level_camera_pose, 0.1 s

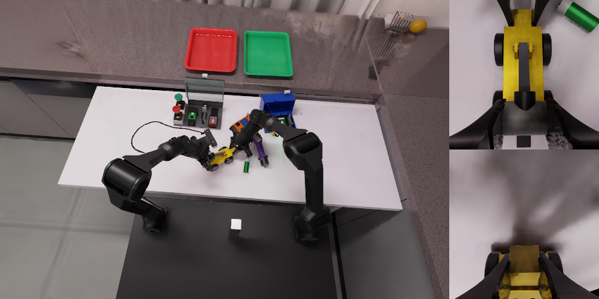R 63 962 486, -42 88 -22, 47 1 -88, 22. L -40 903 431, 44 87 23, 47 0 -89, 32. Camera 995, 2 89 46, 100 -2 0
R516741371458588478547501412022 L490726358544587523547500411032

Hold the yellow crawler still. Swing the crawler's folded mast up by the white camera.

R516740371458588478547500412000 L494720360546585524546500411027
